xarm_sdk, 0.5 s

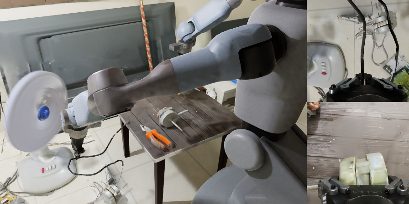R 573 -193 507, -1 10 -100, 99 -15 -2, 93. L 573 465 373, 31 2 -95, -93 22 -30, 6. Camera -285 779 1196, 63 -57 -53, -67 -74 0
right.set_servo_cartesian([572.8, -193.5, 507.4, -178.8, -5.3, 81.2])
right.set_gripper_position(763)
left.set_servo_cartesian([573.4, 464.7, 373.4, -162.5, 5.1, -101.7])
left.set_gripper_position(52)

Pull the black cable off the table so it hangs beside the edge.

right.set_servo_cartesian([572.9, -193.5, 507.5, -178.9, -5.4, 81.1])
right.set_gripper_position(429)
left.set_servo_cartesian([552.3, 516.1, 303.4, -162.5, 11.2, -99.9])
left.set_gripper_position(0)
